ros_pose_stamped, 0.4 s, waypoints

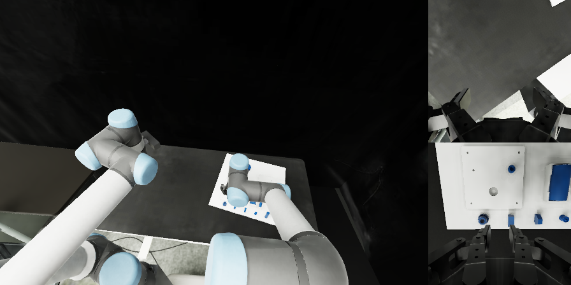R 350 -141 95, 0 0 -100, -27 -96 0, 27. L 335 247 307, 3 0 -100, -68 -74 -2, 85. Camera -127 -43 964, 70 1 -71, 3 -100 3
right_pose: {position: {x: 0.3501, y: -0.1414, z: 0.0947}, orientation: {x: 0.991, y: -0.134, z: -0.001, w: 0.000}}
right_gripper: {position: 0.0274}
left_pose: {position: {x: 0.3355, y: 0.2465, z: 0.3067}, orientation: {x: -0.932, y: 0.363, z: -0.012, w: 0.006}}
left_gripper: {position: 0.0849}

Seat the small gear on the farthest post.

right_pose: {position: {x: 0.3599, y: -0.1081, z: 0.0547}, orientation: {x: 0.991, y: -0.135, z: 0.000, w: 0.000}}
right_gripper: {position: 0.0275}
left_pose: {position: {x: 0.3355, y: 0.2465, z: 0.3066}, orientation: {x: -0.932, y: 0.363, z: -0.012, w: 0.006}}
